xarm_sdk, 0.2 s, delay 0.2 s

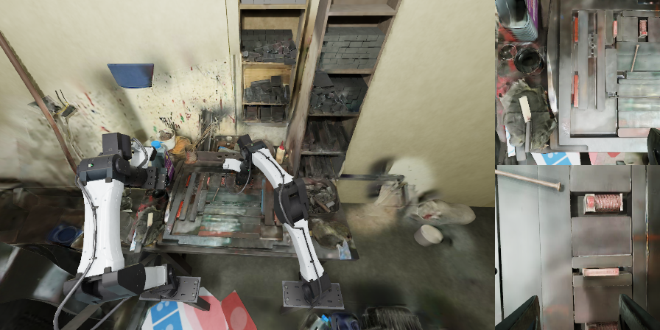R 442 33 99, 7 39 -92, 100 -2 7, 53. L 275 305 316, 49 0 -87, 0 -100 0, 98. Camera -109 -42 885, 63 4 -78, 4 -100 -1
right.set_servo_cartesian([442.1, 32.9, 99.0, 175.9, -22.9, 90.7])
right.set_gripper_position(462)
left.set_servo_cartesian([274.8, 305.3, 316.1, -179.8, -29.1, 0.0])
left.set_gripper_position(850)

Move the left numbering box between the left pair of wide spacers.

right.set_servo_cartesian([422.9, -16.8, 159.3, 172.4, -18.4, 91.9])
right.set_gripper_position(470)
left.set_servo_cartesian([274.8, 305.2, 316.3, -179.9, -29.1, 0.1])
